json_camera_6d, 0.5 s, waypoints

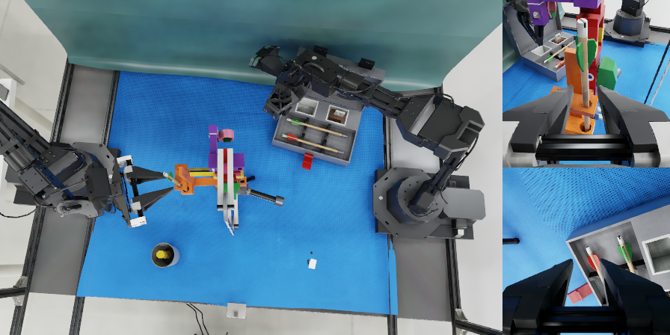R 83 -158 980, -16 37 92, 65 -66 38, 26. L -189 35 794, 93 -22 29, 29 92 -25, 23. Camera 1047, 1 -25 -97
{"right": {"position": [0.083, -0.158, 0.980], "rotation": [-0.746, -0.654, 0.127, 0.645, -0.663, 0.379], "gripper": 0.026}, "left": {"position": [-0.189, 0.035, 0.794], "rotation": [0.210, -0.313, -0.926, 0.289, 0.925, -0.247], "gripper": 0.023}}

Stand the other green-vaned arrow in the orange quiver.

{"right": {"position": [0.205, -0.129, 1.039], "rotation": [-0.925, -0.215, 0.313, 0.297, -0.924, 0.242], "gripper": 0.026}, "left": {"position": [-0.205, 0.041, 0.789], "rotation": [0.209, -0.309, -0.928, 0.278, 0.928, -0.247], "gripper": 0.024}}
